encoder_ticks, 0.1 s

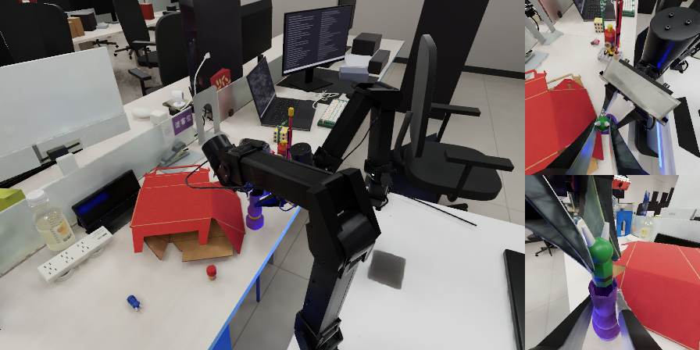R joints 48 96 35 50 -13 -5, 288 49 125, 49 85 -20, 86 -50 0, 29. L joints -26 84 72 -42 37 44, 288 51 192, 13 -75 -65, -99 -17 0, 17. Camera -26 613 688, 37 -72 -59, -89 -46 0
2593,3145,2452,2621,1905,1989,29,1750,3006,2862,1575,2474,2546,17

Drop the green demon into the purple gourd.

2593,3145,2452,2621,1905,1989,0,1772,2986,2795,1660,2528,2526,0
